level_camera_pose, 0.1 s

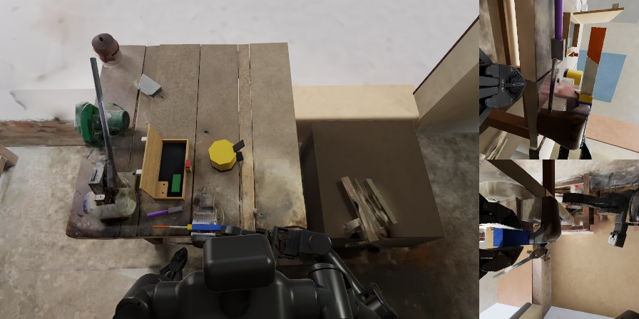R -59 1116 213, -98 0 21, 0 -100 1, 28. L -221 1235 155, 41 12 90, 91 -18 -38, 0. Camera 1265, 0 91 41, 100 0 0
R485779303402500521500400501028 L445809289541512590591482462000

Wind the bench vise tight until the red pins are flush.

R485779303402500521500400502000 L445803296539509592591483463000
